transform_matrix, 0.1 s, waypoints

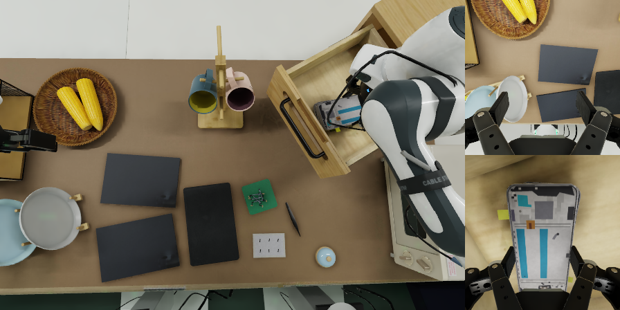R 687 -313 236, -1 -1 -100, 97 23 -1, 76. L 571 412 355, 3 0 -100, 0 -100 0, 88. Camera 468 28 873, 16 -4 -99, -2 -100 3
right matrix: -0.228 0.974 -0.005 0.687 0.974 0.228 -0.005 -0.313 -0.004 -0.006 -1.000 0.236; gripper: 0.076
left matrix: 0.999 0.001 0.032 0.571 0.000 -1.000 0.004 0.412 0.032 -0.004 -0.999 0.355; gripper: 0.088

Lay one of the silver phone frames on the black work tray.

right matrix: -0.223 0.975 -0.006 0.687 0.975 0.223 -0.003 -0.313 -0.001 -0.007 -1.000 0.237; gripper: 0.070
